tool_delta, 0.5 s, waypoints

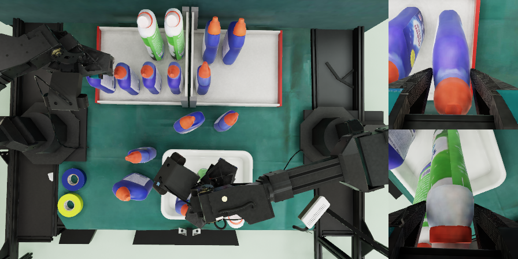R 55 625 -127, 11 99 -6, 53 -1 85, 45. L -260 657 169, -2 100 -2, -100 -2 3, 38. Camera 854, 2 100 3, 100 -2 0

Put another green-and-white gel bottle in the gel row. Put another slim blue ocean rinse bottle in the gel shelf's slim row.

R499500496501501500455 L498501500500500500462
